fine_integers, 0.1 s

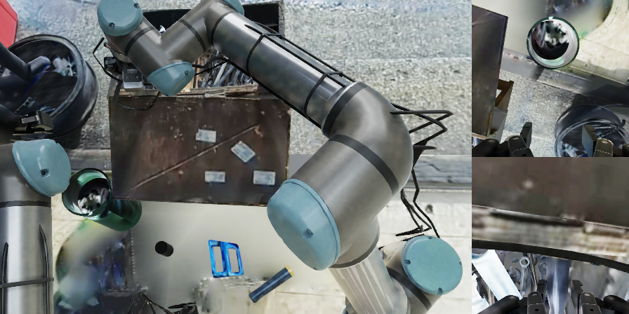R 621 170 275, 29 19 -94, 16 96 24, 34. L 463 376 408, 34 -2 -94, 7 100 0, 61. Camera 4 -7 1064, 38 1 -93, -28 -95 -13
62090,17026,27468,2804,28311,3134,3379,46326,37630,40786,1031,27909,-117,6138

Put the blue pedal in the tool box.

62090,16969,28953,2815,28318,3145,3347,46330,37631,40784,1048,27908,-122,6224
